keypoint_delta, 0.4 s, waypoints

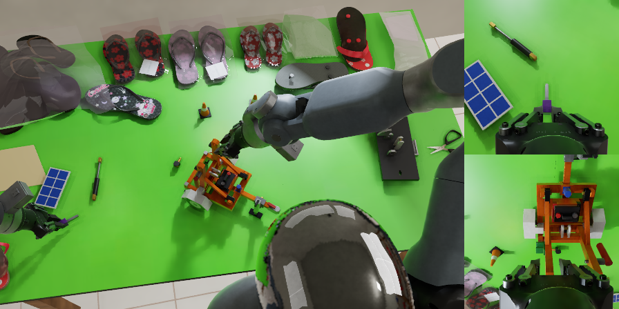R -31 1035 530, -45 86 24, -47 0 -88, 30. L -442 1170 375, 28 93 22, 62 0 -79, 14. Camera 1206, 0 90 44, 100 0 0

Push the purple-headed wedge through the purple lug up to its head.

R500500500502500504498500496 L500488501492500511509500490
